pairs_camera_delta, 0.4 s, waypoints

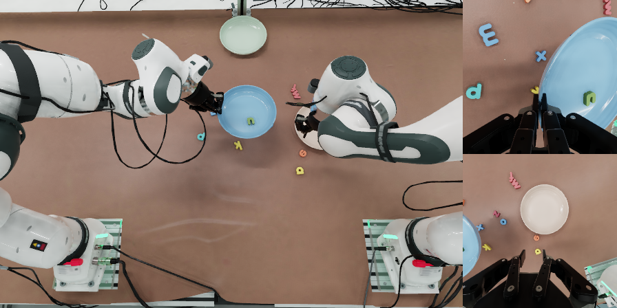R 259 -57 942, 4 34 94, 94 30 -15, 44. L -45 -146 991, 48 29 83, 88 -15 -45, 5. Camera 1044, -2 -33 -94

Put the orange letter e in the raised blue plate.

R: position x=+3 y=+27 z=+74 rotation rx=+1.2 ry=+2.4 rz=+10.8 | L: position x=+0 y=+0 z=+0 grip=-5
